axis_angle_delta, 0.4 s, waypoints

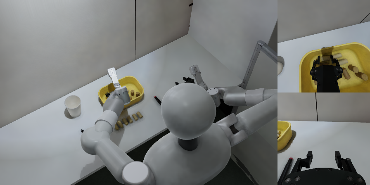R 467 -326 126, 90 9 -42, 10 -99 0, 48. L 660 10 29, 67 -7 -73, -11 -99 0, 47. Camera -460 494 1695, 51 -30 -81, -51 -86 0

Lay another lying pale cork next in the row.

right position: 0.0 0.0 0.0; rotation: 0.18 -0.24 0.95 0.1; gripper: 4.9
left position: -0.1 -0.1 -0.9; rotation: 0.46 0.89 -0.01 0.2; gripper: 3.1
